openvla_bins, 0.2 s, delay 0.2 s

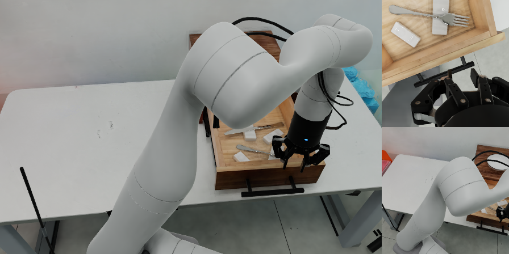R 272 104 856, 2 70 72, 96 18 -20, 41. Camera 858, 0 -68 -73

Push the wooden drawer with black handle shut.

118 156 133 129 112 113 122
